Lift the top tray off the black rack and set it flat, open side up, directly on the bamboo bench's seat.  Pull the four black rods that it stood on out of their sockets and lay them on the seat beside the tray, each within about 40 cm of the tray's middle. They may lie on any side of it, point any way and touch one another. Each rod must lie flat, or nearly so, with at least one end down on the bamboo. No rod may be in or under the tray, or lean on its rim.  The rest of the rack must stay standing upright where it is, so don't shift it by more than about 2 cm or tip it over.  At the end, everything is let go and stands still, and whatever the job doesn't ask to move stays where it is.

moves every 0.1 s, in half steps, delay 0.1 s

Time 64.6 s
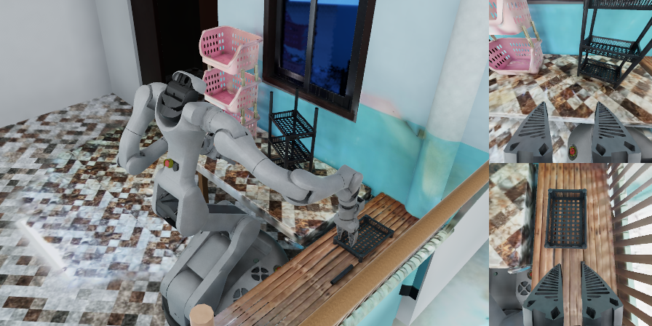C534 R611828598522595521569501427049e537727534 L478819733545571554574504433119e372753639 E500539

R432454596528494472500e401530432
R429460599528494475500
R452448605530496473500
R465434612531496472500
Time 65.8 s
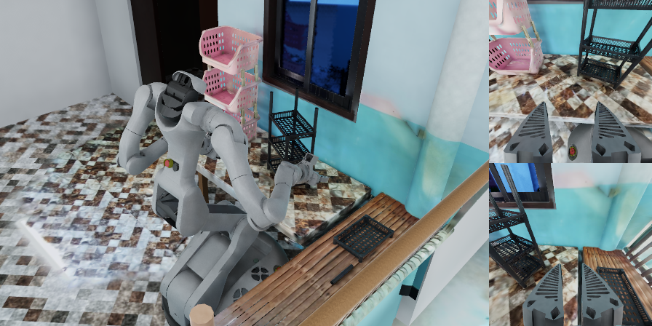C534 R589790665560546566574500433049e510746532 L478819733545571554574504433119e372753639 E500539

R487404623523498477500
R487402623523498480500e499552583
R489404619523498480500e497550591
R486410619521498482500
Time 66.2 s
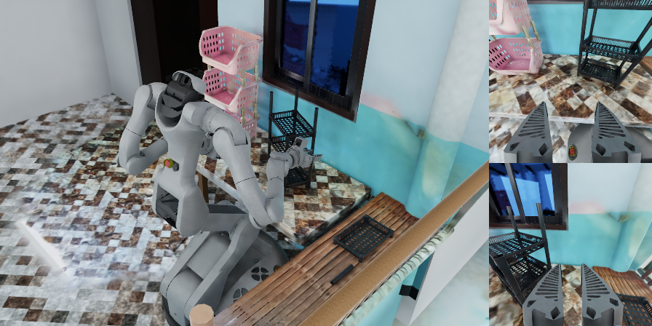C534 R584774689563528573576499435049e511755546 L478819733545571554574504433119e372753639 E500539

R487414615521500482500
R489412610523500483500
R492424593520500486500
R494436579517500486500
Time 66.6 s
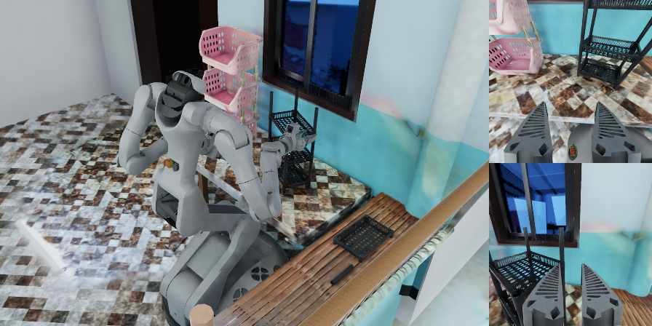C534 R580760711564511576576499436049e510761562 L478819733545571554574504433119e372753639 E500539

R496454555511500489500
R497464540510500493500
R499478521504500496500
R499490507
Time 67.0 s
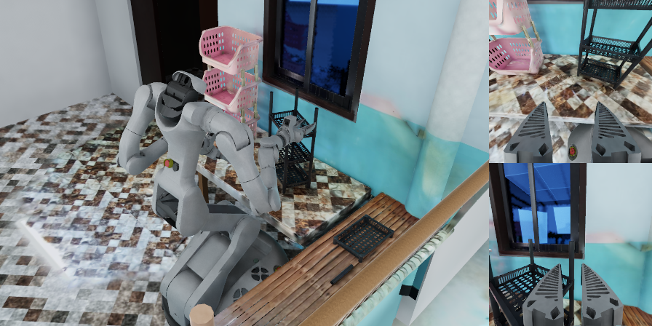C534 R579754719565503576576499435049e510763570 L478819733545571554574504433119e372753639 E500539

R500496500
hold
hold
hold
hold
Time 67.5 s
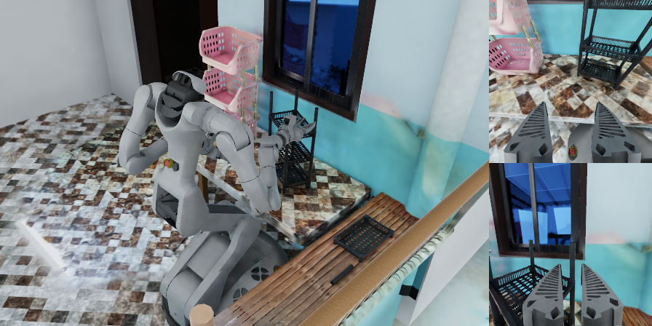C534 R579754719565503576576499435049e510763571 L478819733545571554574504433119e372753639 E500539

hold
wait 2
R516500518
R533502535
R540500540
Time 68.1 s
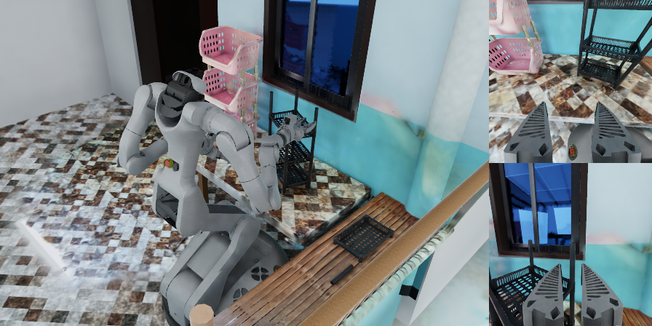C534 R582754722565503576576498435049e511763574 L478819733545571554574504433119e372753639 E500539

R537496540504500501500
R528498531
R521498524
R511500517501498501491
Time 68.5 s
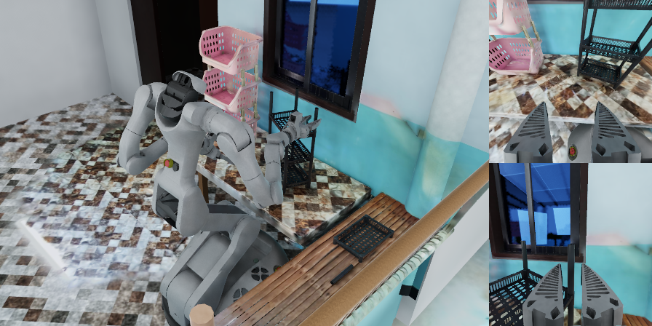C534 R588754728565502576576499435049e514762580 L478819733545571554574504433119e372753639 E500539

R507500513501498501491
R504500507501500501460
R501500504500500503461
R500500503500500503482
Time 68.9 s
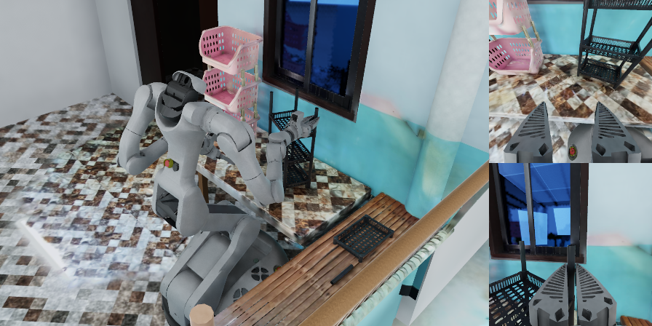C534 R589754729564502577577499436016e514762582 L478819733545571554574504433119e372753639 E500539

R500500500501500501485
R500500500501500501485
R500500500501500501485
R500482500
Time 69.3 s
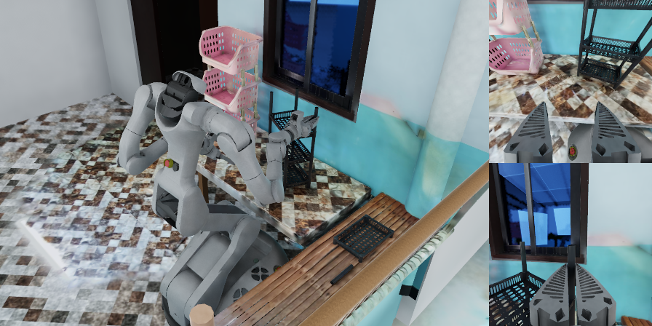C534 R589754729564502577577499436016e515762582 L478819733545571554574504433119e372753639 E500539

R501460499
R503448500
R503454500
R501472499
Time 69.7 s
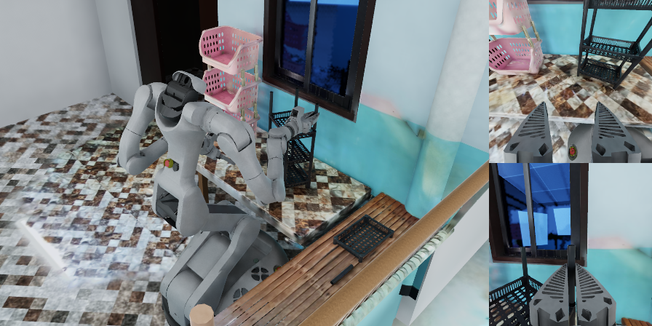C534 R589747730564503577577500436016e516761583 L478819733545571554574504433119e372753639 E500539

R501488499
R501496499
R501496499
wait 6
R503502475497500500490
R504506450494502503490
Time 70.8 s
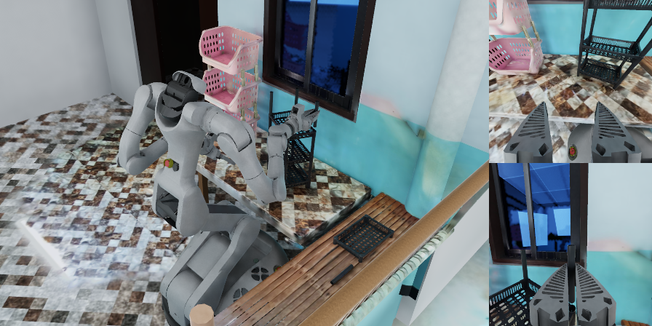C534 R589744728564502577577500436016e517761580 L478819733545571554574504433119e372753639 E500539

R503530415490502507490
R503548393486500511490
R503572378482502513490
R500584378480502514490
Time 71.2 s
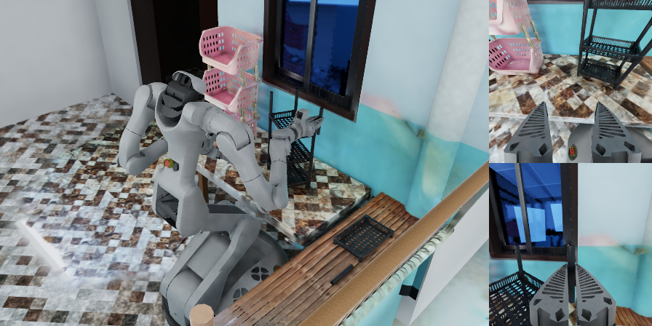C534 R592749708565512575575500434016e516760567 L478819733545571554574504433119e372753639 E500539

R497596381479500516490
R497600384477500517490e466482410
R494606387476500518490e463480421
R490608388476500521490
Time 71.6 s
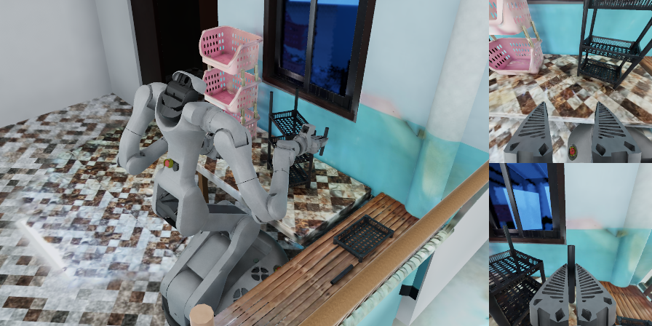C534 R595765685565529571574499433016e513756549 L478819733545571554574504433119e372753639 E500539

R491606387476500521490
R494604387475500523490
R493606385475500525490
R496604385475500525490
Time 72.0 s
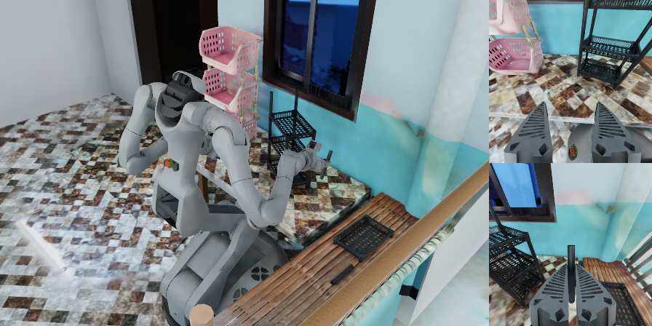C534 R596783663559549564573500432016e510751537 L478819733545571554574504433119e372753639 E500539

R496606383472502525490
R497604381470502527490e506484483
R498600383470502530490e517488494
R501598383469502531490
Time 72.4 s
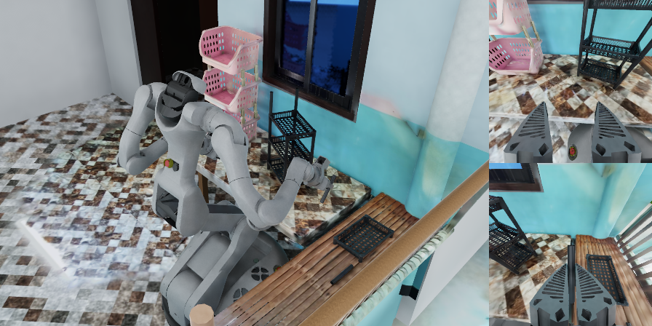C534 R597802640549570551572500431016e513746533 L478819733545571554574504433119e372753639 E500539

R506592384469502531490
R511586384468502530490
R511584384466504531490
R508584387468504533490e585444511
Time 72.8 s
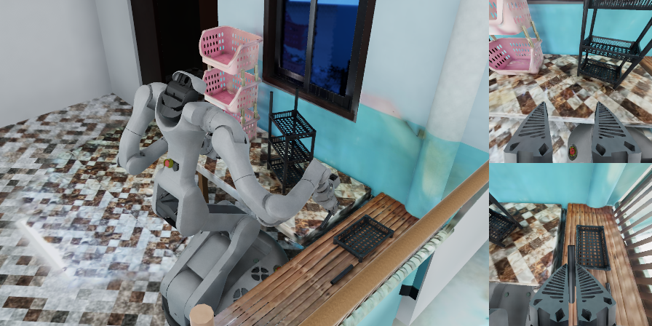C534 R597820617531590532571500430016e523741534 L478819733545571554574504433119e372753639 E500539

R515580388468504533490e593436517
R530574380465504530490
R534568401470504524490
R539570418476506518490
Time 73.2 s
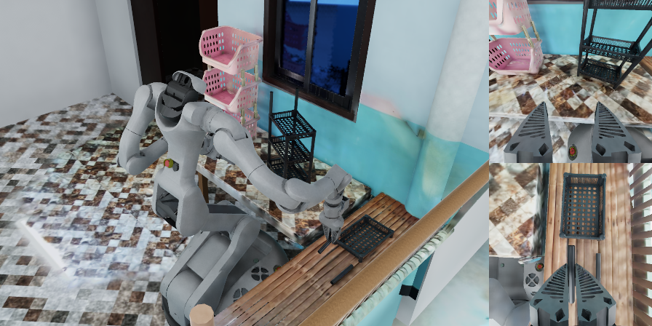C534 R596840594508599508570501429015e538734541 L478819733545571554574504433119e372753639 E500539

R531566452484504513490e545500565
R527558479492504508490e534504559
R534540494497504503490
R523534503499502501490
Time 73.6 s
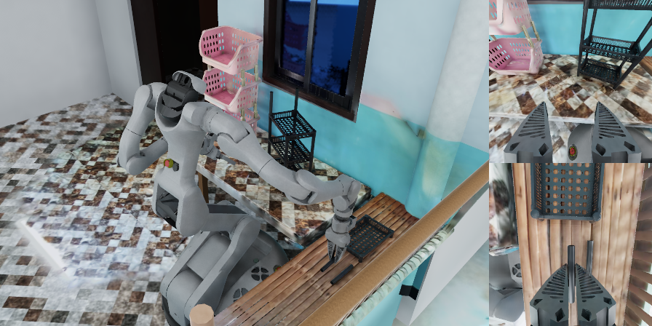C534 R600854585499600499568500427015e544735551 L478819733545571554574504433119e372753639 E500539

R511530503
R506524503
R503518500
R500516497
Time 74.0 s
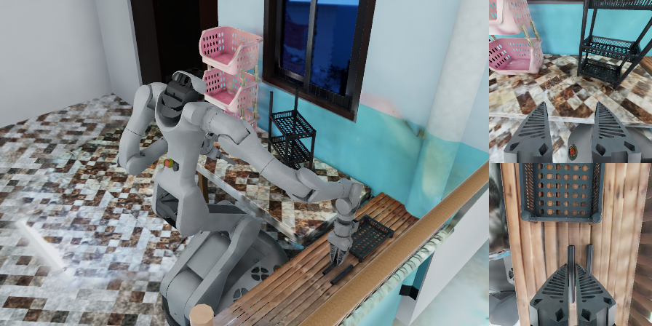C534 R601858585499600499568500427015e546737556 L478819733545571554574504433119e372753639 E500539

R500510497499500501521e508492506
R500506497499500501521e511490503
R517494503500500497519
R508498497
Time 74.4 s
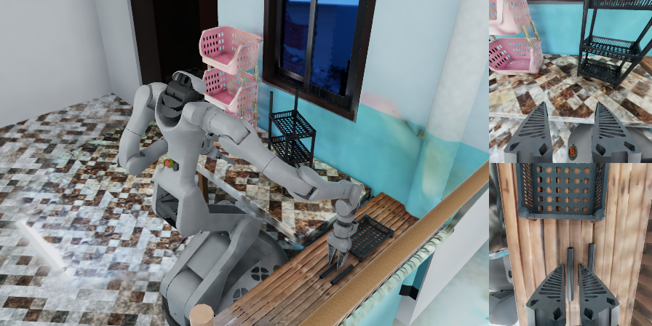C534 R601859585498600498568500427035e547736557 L478819733545571554574504433119e372753639 E500539

R501502496
R500504497
hold
hold
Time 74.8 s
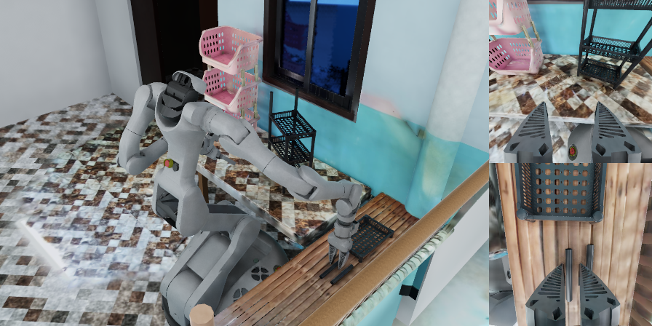C534 R601859585498600498568500427035e547736556 L478819733545571554574504433119e372753639 E500539

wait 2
R499476504501500499500
R497450508506500497500
R482422518510496493514
R470406527513494490514
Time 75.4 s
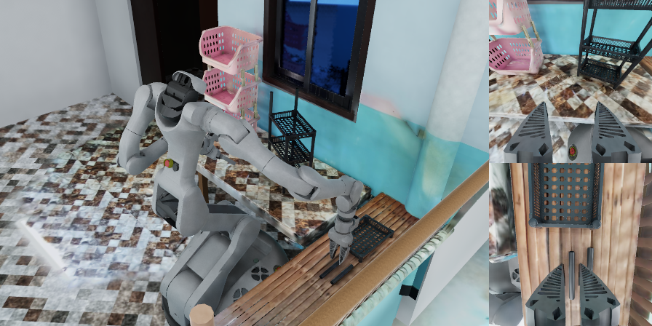C534 R602849591502600504568502427042e546730549 L478819733545571554574504433119e372753639 E500539

R452414545516490484508
R442428561520488480500
R425444572524486479500
R422454575523486477500
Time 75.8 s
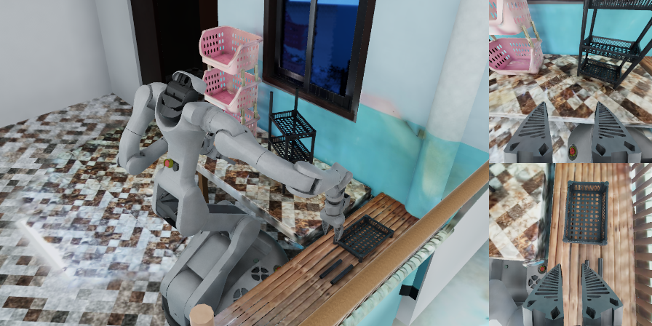C534 R597830607516596522573503432049e541718532 L478819733545571554574504433119e372753639 E500539

R398460591528486477500e407540429
R381452610534486475500e383572428
R384450602534490477500e385572439
R402452598531492483500
